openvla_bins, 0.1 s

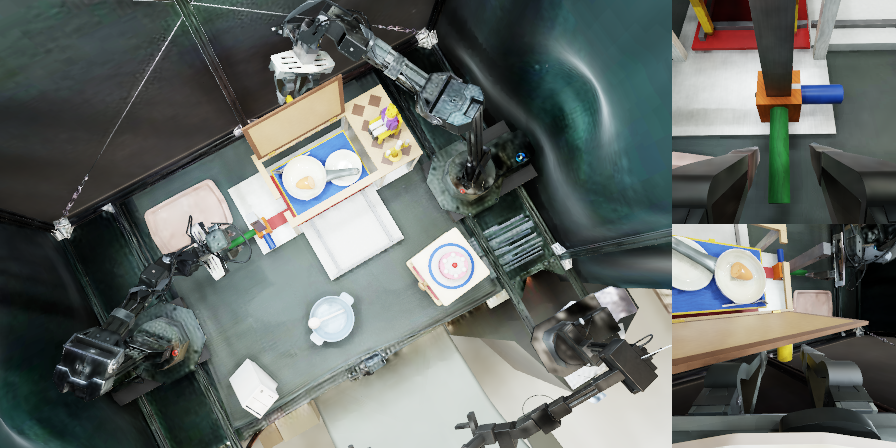R -107 -286 1175, -41 54 74, -76 25 -60, 34. L -269 46 1384, 61 -25 75, 49 86 -11, 35. Camera 1459, 0 -14 -99

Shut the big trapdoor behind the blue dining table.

128 128 128 128 128 128 139 128 128 128 128 128 128 146
